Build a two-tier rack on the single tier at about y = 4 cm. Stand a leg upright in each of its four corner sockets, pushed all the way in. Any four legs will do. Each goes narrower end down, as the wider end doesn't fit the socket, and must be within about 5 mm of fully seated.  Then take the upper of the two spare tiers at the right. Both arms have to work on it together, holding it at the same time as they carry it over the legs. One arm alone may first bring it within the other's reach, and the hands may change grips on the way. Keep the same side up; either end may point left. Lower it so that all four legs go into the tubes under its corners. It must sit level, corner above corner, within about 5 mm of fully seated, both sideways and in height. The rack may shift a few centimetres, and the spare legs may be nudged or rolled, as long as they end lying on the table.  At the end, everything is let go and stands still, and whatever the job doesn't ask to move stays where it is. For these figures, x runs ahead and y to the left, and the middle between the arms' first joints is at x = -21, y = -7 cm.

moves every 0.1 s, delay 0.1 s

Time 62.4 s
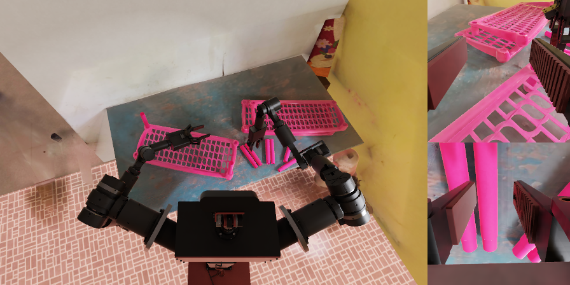C562 R563839421504600493588500548036e610768369 L491799430584525548550500413059e383792313

hold
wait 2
R496505494500500500495
R493510488500500500495
R494512490500499500495
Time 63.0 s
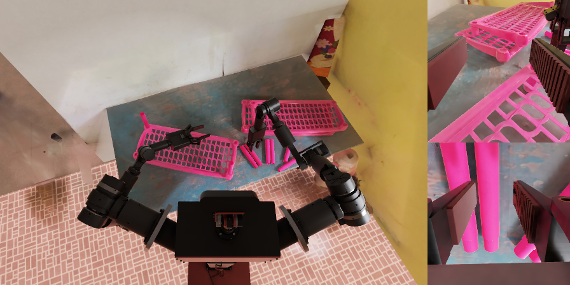C562 R562841418505600493588499548032e609769368 L491799430584525548550500413059e383792313

R497511495500499500490
R502509500500500500495
R505507503500500500490
R510504505500500500490
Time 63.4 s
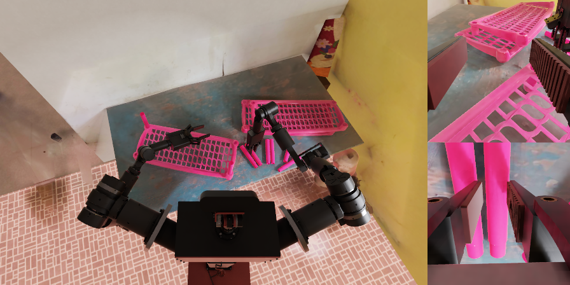C562 R562845418505600493587499549023e610770366 L491799430584525548550500413059e383792313

R512501506500500500495
R509495505500501500491
R505490503500501500493
R496486504500500500524
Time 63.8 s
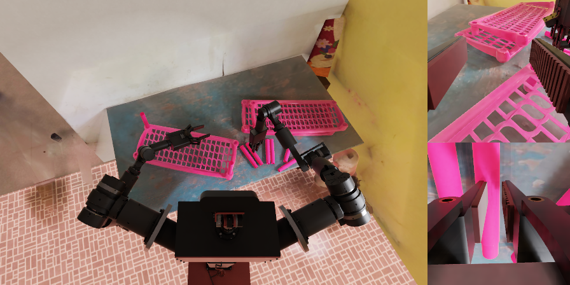C562 R566844419505600493588499548010e611770367 L491799430584525548550500413059e383792313

R490483505500500500531
R493489503500500500524
R498497501500500500507
hold
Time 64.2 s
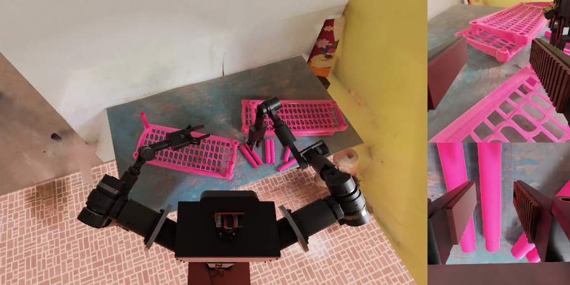C562 R564839421505600493588499548036e610768369 L491799430584525548550500413059e383792313

hold
R499508499
R497516498
R498518498
R500517499
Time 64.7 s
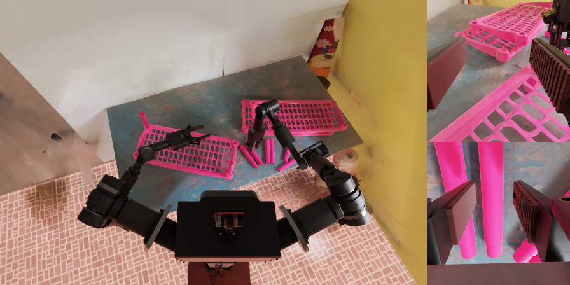C562 R563843421505600493588499548036e609769368 L491799430584525548550500413059e383792313

R500517500
R500517500
R500510499500500500495
R500503499500500500495
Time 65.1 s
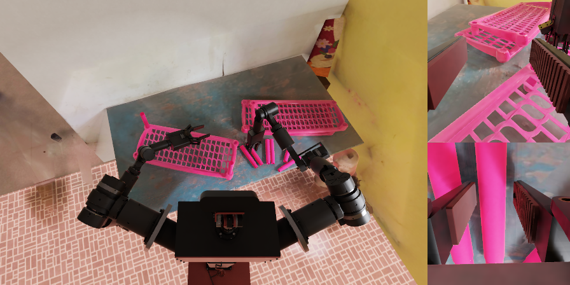C562 R563850421505600493588499548036e609770366 L491799430584525548550500413059e383792313

R500500500500500500495
R500500500500500500490
R500500501500500500490
R500500500500500500490
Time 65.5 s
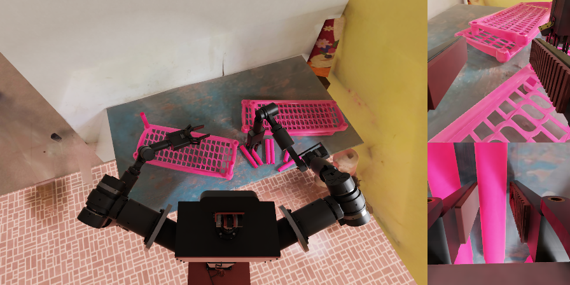C562 R563850421505600493588499548026e609770366 L491799430584525548550500413059e383792313

R500500500500500500490
R500500500500500500495
R500500500500500500490
R500500500500500500495
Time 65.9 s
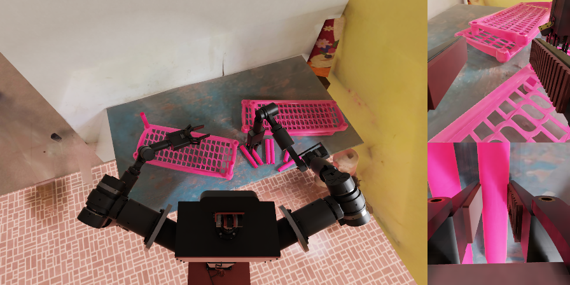C562 R563850421505600493588499548022e609770366 L491799430584525548550500413059e383792313

R501487498500500500495
R502473497500500500495
R502456495500500501505
R503444494
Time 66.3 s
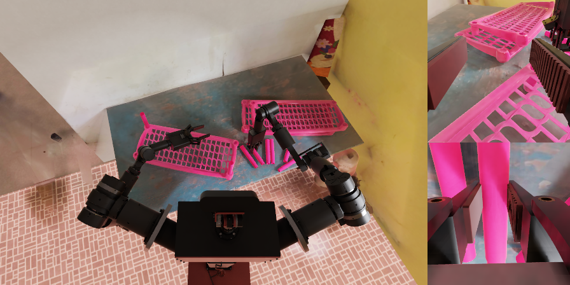C562 R564843418505600492588499548022e610770367 L491799430584525548550500413059e383792313

R487449500502493511500
R470458506503487522500
R464468509505486526500
R461477510507485528500
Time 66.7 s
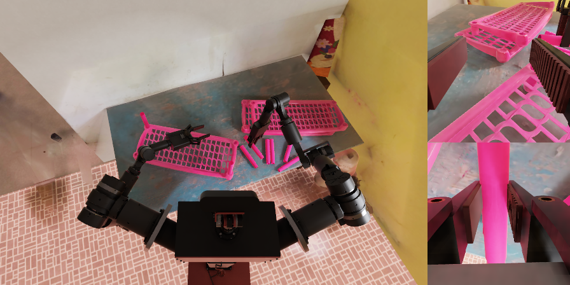C562 R555822419485599495579516559022e614768369 L491799430584525548550500413059e383792313

R460480510509485528500
R460480510509487528500
R460480509511487528500
R459480509513488528500
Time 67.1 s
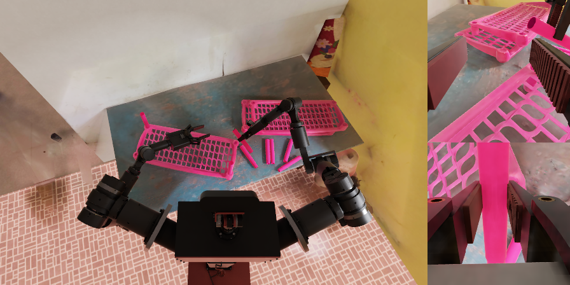C562 R538813424446584500551532580022e619775363 L491799430584525548550500413059e383792313

R460480509514490527500
R460480509514491527500
R459479509515493527500
R459479509516494527500
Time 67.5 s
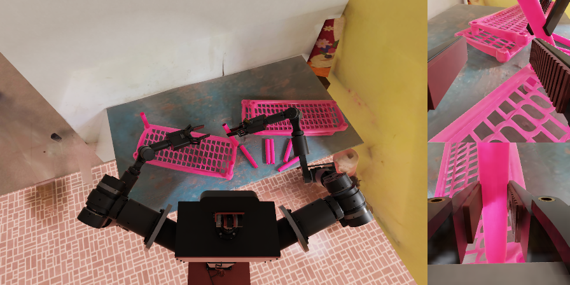C562 R518803429415552505520524595022e615782353 L491799430584525548550500413059e383792313

R460480509517495526500
R461480509516497526500
R468484507512499521500
R477489505507500515500
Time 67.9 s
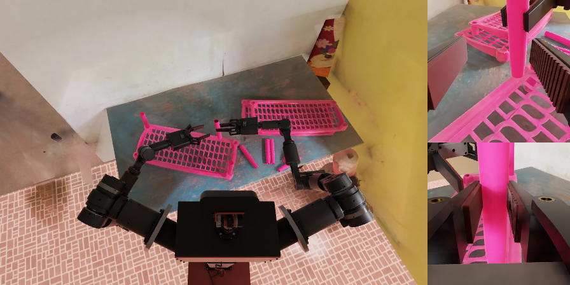C562 R504797432402521508509504600022e607785347 L491799430584525548550500413059e383792313

R487492502504500508500
R496498500
hold
hold
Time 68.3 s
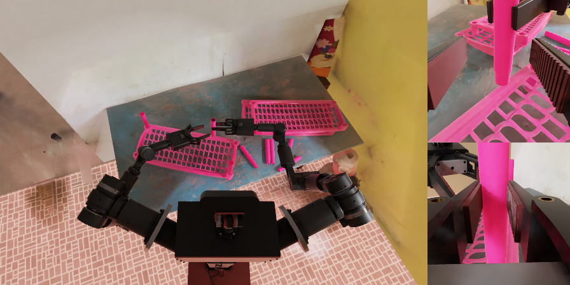C562 R499794433401510508509500600022e602785347 L491799430584525548550500413059e383792313

hold
L508504502500500500495
L517508504500500500495
L520508506500500500495
L518506507
L517505508e502498514
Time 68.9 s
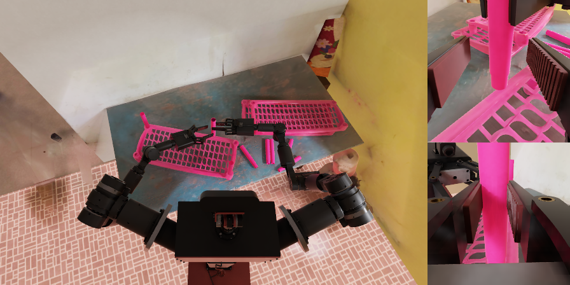C562 R499794433401510509509500600022e602785347 L497803432584526548550500413053e386792316

L516504509e499497515
L509503505501500501495
L502500501500500500495
L500500500500500500490
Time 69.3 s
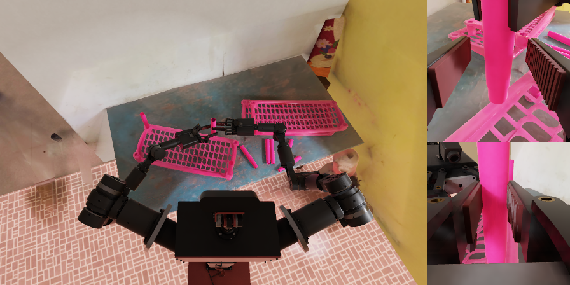C562 R499794433401510509509500600022e602785347 L502804434584525548550500413050e387792320

L500500500500500500490
L500500500500500500490e496499502
L500500500500500500490
L500500500500500500490
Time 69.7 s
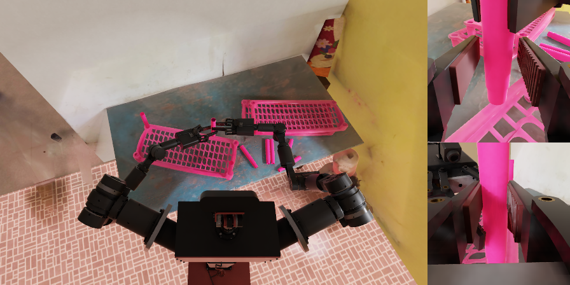C562 R499794433401510509509500600022e602785347 L502804434584525548550500413033e387792320

L500500500500500500490
L500500500500500500490
L500500500500500500490
L500500500500500500490
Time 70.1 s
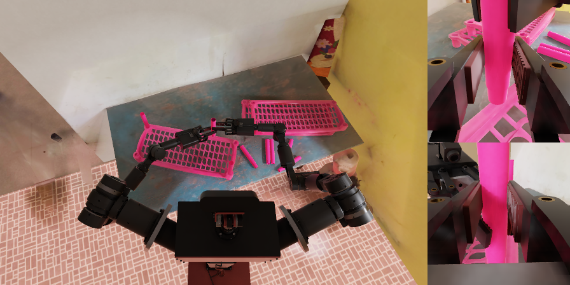C562 R499794433401510509509500600022e602785347 L502804434584525548550500413023e387792320

L500500500500500500490
L501500500500500500495
R500500500500500500533 L500500500500500500495
R500500500500500500533 L500500500500500500495
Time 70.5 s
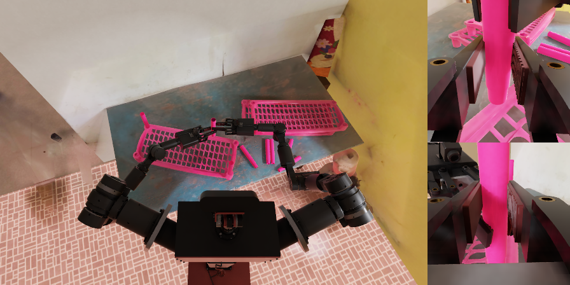C562 R499794433401510509509500600029e602785347 L502804434584525548550500413022e387792320

R500500500500500500526 L500500500500500500505
R500500500500500500508
hold
hold
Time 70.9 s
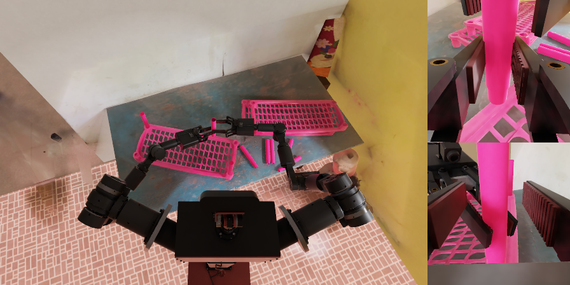C562 R499794433401510509509500600054e603785346 L502804434584525548550500413022e386792320

hold
R513499499
R526498498
R537506494494500493495 L487500497
R544514490488499486495 L473500494500499500500
R538521487486499479495 L454502490500497500500
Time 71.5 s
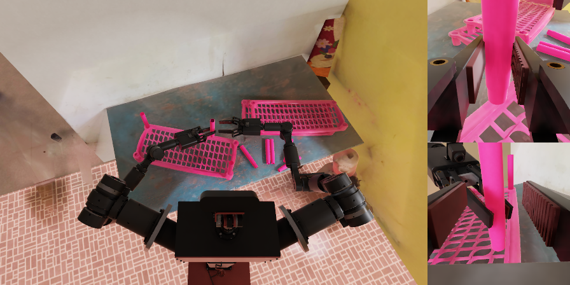C562 R510794431402516507509508599052e609786346 L499804433584526548550500413022e383791318

R530527486482499475492 L441503487500497500500
R527528485483500474493 L435504486499497500500e457485469
R528527486483502473495 L434503485499497500500
R528527486484504473500 L433504485499497501500
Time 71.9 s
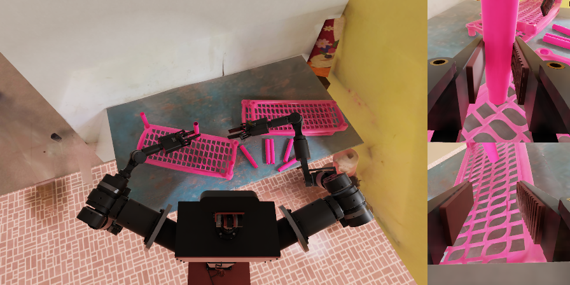C562 R525808424416555497520535592041e620782353 L471805427582525552554501416022e368786305

R527527487485505472500 L433503485498496500500
R527527486486506472500 L434502486499496500500
R527525486488507472500 L435502485499497500500
R527525486489508472500 L434503485499497499500e495491470
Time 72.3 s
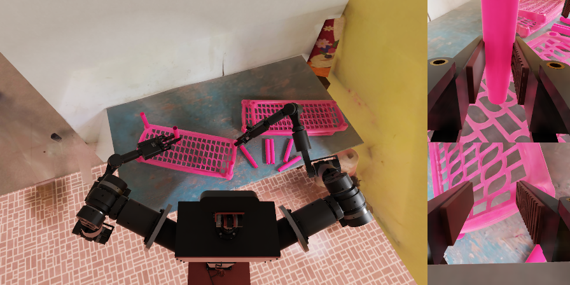C562 R537820417445582488546542578041e620775362 L444805421579525555557501418022e358780292

R527525486490509471500 L434502486499496499500e499494473
R526526486491510471500 L435502486498496499500
R526525486492510471500 L435501486499497500500
R526524485494511471500 L435501486500497500500
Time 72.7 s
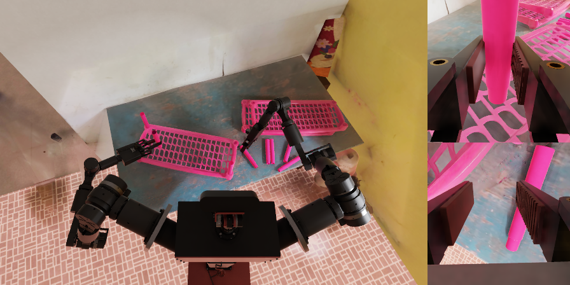C562 R550830411481596481573526563041e613768368 L417806415577525558560500420022e356776282

R525524486496511471500 L434502486500496500500e497495489
R519519489498508477500 L440502487499496500500e498497493
R513513491499505483500 L447501489499497499500
R507506495500503492500 L467506492
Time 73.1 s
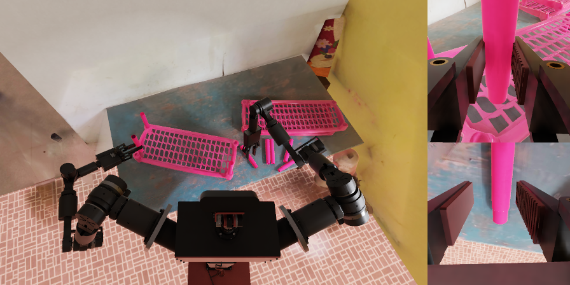C562 R558838407510597478585503552041e604765371 L395807409575526561563500423022e354774279

L483511497
L494514499
L498515500
L500509500
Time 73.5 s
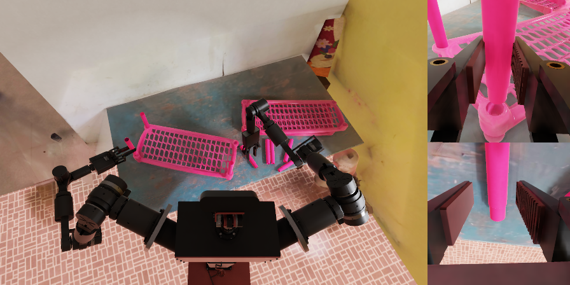C562 R558839406513597478586500551041e602764371 L388811408574526562564500423022e353773280

L501503500
hold
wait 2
R501508501 L500503501
R502517501 L500506503500500501500
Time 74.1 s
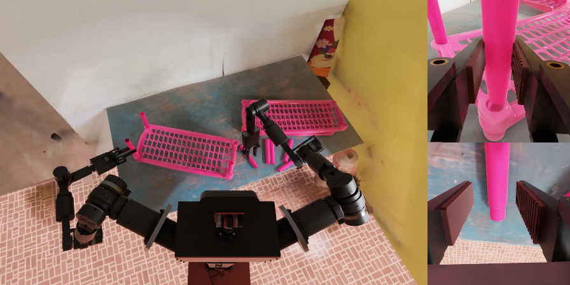C562 R558839406513597478586500550041e602764371 L388813408574526562564499423022e354774281

R502519500 L500509502
R501518499 L500509501
R500517499 L500509500
R500517499 L500510500
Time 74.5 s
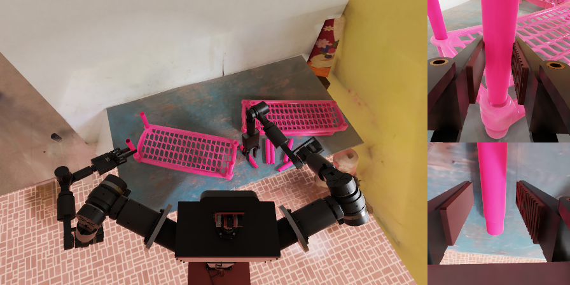C562 R559847407513597478587499550041e602766369 L387817409574526562564500423022e354775282

R500510500500500500495 L500511500
R501503500500500500495 L500512500
R500501500500500500490 L500512500
R500500500500499500490 L500512500
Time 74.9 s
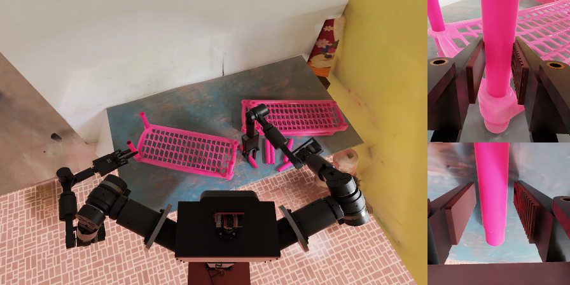C562 R559850406513597478587499550036e602766369 L388821409574526562564500423022e355776283

R500500500500499500490 L500507500
R500500500500500500490 L500502501
R500500500500500500490
R500500500500500500490
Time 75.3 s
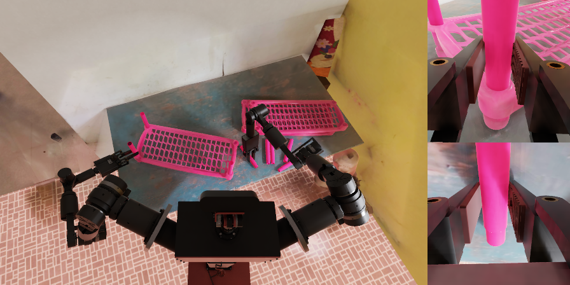C562 R559850406513597478586499550024e602766369 L388823409574526562564500423022e356777284

R500500500500500500490
R500500500500500500495
R500500500500500500495
R500500500500500500495 L500500500500500500534
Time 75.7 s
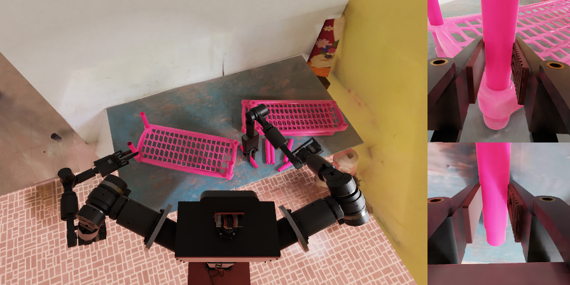C562 R559850406513597478586499550022e602766369 L388823409574526562564500423022e356777284

R500500500500500500505 L500500500500500500534
L500500500500500500525
L500500500500500500507
hold
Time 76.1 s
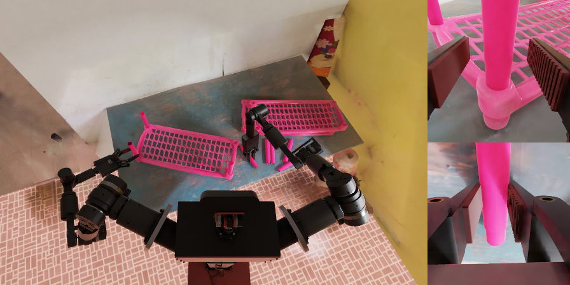C562 R559850406513597478586499550022e602766369 L388823409574526562564500423054e355777284

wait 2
R502488497 L490496491
R503476495 L480493483
R501461496500498505500 L477474481
R498450498501495510500 L479455483
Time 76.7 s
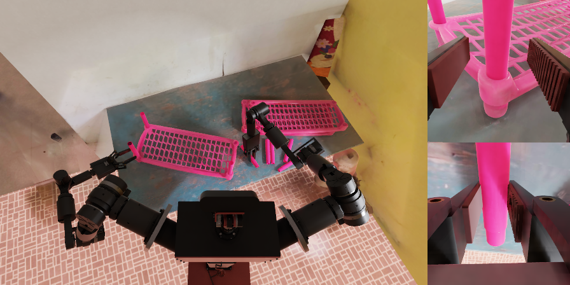C562 R560843405512597478586501551022e604767369 L383821404574526562564499423054e354775282

R491462506505491519500 L488443490
R485477513507488527500 L496437496e491484484
R485483515508489528500 L508440507498502505500e485482495
R485484515509489528500 L517445517496503510500
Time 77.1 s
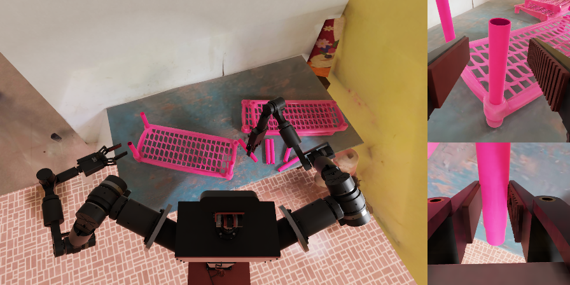C562 R553827409480597486571524566022e618771365 L379794402574529561564497423054e346765278

R484484514511489527500 L531460529493506515500
R485483514512490527500 L541475538490508519500
R484483514514491526500 L545478541488507520500
R484484514515492526500 L547478539488506520500
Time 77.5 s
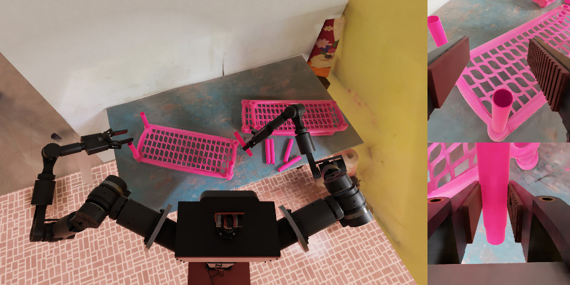C562 R546821414448586495548533582022e629778357 L392782415570551551560497420054e332750291

R484484514516493525500 L549476534487501519500e477431590
R484484514517495525500 L551474531486496517500e495426593
R484483513518495525500 L554471526488490515500
R484483513518497524500 L553468521488484514500
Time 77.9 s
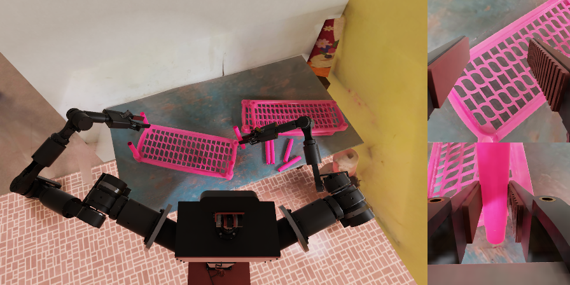C562 R539813421421560507524521595022e632786343 L414773428554576538565491425054e325724328

R485485513517499522500 L553466519490480513500
R486486511515499519500 L564461520489474512500e587508616
R491497507509500513500 L572456520492472512500e610492613
R495507504504501507500 L574455518494473512500e621472591
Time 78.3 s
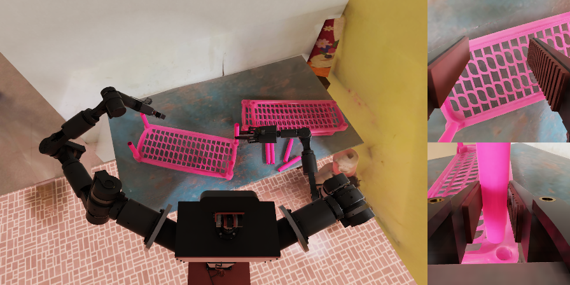C562 R532807426406530516517500599022e626791334 L437762435523591535592492461054e351715367

R498513501501501503500 L559467511497483509500
R499514500 L540478507498488506500
R500508500 L520489503499494503500
R500502500 L508496500
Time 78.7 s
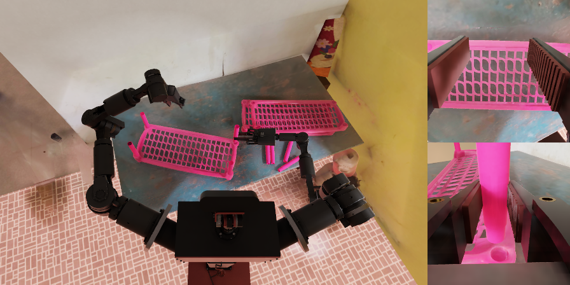C562 R532812427405528517518500598022e624792332 L455752438507594534598500480054e381707387

hold
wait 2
R502502501
R503505503
R503508503
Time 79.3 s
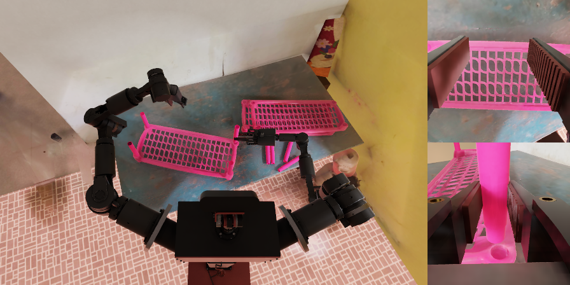C562 R532814427405527517518500598022e624792332 L455752438507594534598500480054e383707388

R502508501
R501508500
R500509500
R500510500
